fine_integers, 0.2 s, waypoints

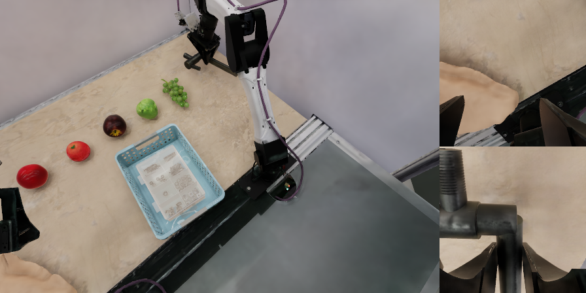R 480 -457 71, 30 9 -95, 20 -98 -3, 22. L 200 244 240, 34 -24 -91, -58 -81 -1, 71. Camera -105 -5 689, 36 -32 -88, -66 -75 0
47953,-45686,7111,-30232,-2956,-4871,2179,19978,24431,24014,28110,-9085,6117,7104

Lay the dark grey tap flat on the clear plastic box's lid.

48625,-46114,11997,-30367,-3058,-5593,0,19975,24431,24006,28113,-9086,6093,7110
